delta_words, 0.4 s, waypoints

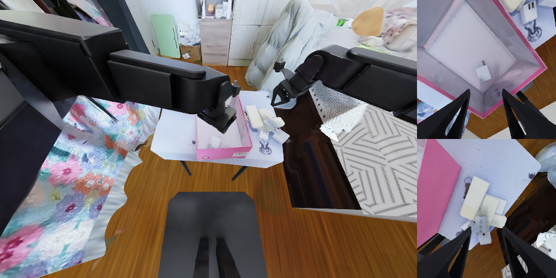R 284 334 365, -11 98 17, 85 0 52, 56. L 32 330 236, 15 99 7, 74 -7 -67, 58. Base. Camera 472, 0 87 49, 100 0 0

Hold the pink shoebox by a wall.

R right 2 down 18 near 22 tipaway 0 open 1 L left 3 up 15 near 11 tipaway 5 cw 13 tipright 7 open 2 B500500500
